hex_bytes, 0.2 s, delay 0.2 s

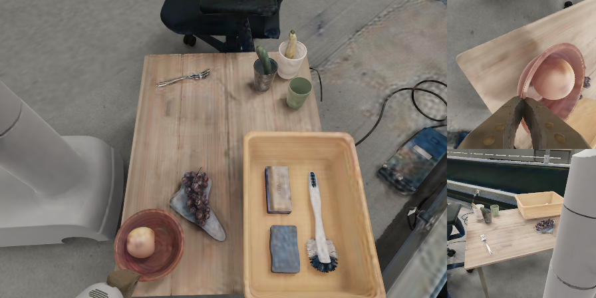R -201 681 42, 20 83 53, 29 -56 77, 8. Camera 774, -1 89 46, 100 1 0

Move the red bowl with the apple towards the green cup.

8039EB797800800800FFF
